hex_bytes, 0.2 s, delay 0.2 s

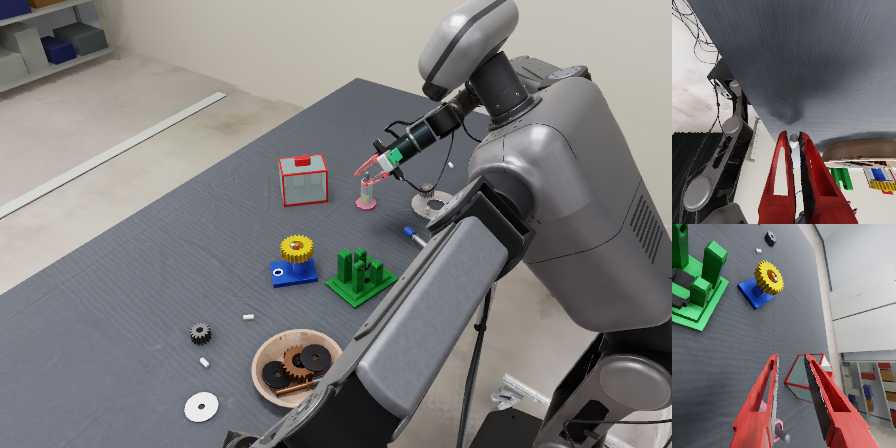R 67 724 1085, -82 54 -19, -57 -70 44, 29. L -38 874 452, 35 84 41, -76 0 65, 9. Camera 906, 0 63 78, 100 0 0

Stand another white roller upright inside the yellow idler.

6B87D67E081B73A74CAB5800800800800800800FFF
